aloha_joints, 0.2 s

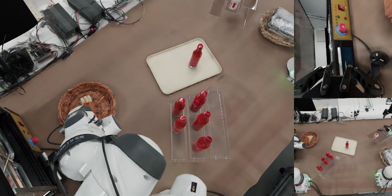R joints 29 20 -21 -142 107 113 -68, 471 263 106, 25 90 -36, -10 -35 -93, 42. Camera 147 10 1018, 28 -26 -92, -66 -75 0
[0.505, 0.344, -0.363, -2.474, 1.869, 1.964, -1.192, 0.49]

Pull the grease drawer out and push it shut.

[0.516, 0.342, -0.363, -2.472, 1.875, 1.988, -1.187, 0.50]
